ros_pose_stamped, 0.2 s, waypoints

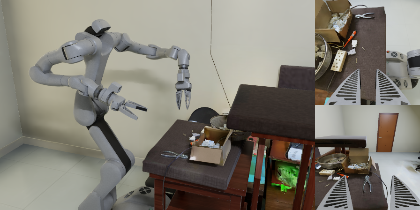R 362 -260 217, 94 0 -34, 1 -100 2, 119. L 480 143 127, 14 -46 -88, -99 -8 -12, 43. Camera 967 -1668 823, -32 88 -34, 94 34 0
right_pose: {position: {x: 0.3624, y: -0.2605, z: 0.2175}, orientation: {x: 0.818, y: 0.008, z: 0.575, w: 0.006}}
right_gripper: {position: 0.1192}
left_pose: {position: {x: 0.4798, y: 0.1430, z: 0.1267}, orientation: {x: 0.701, y: -0.669, z: 0.217, w: 0.119}}
left_gripper: {position: 0.0430}

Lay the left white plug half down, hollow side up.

left_pose: {position: {x: 0.4960, y: 0.1276, z: 0.1267}, orientation: {x: 0.650, y: -0.728, z: 0.199, w: 0.091}}
left_gripper: {position: 0.0438}
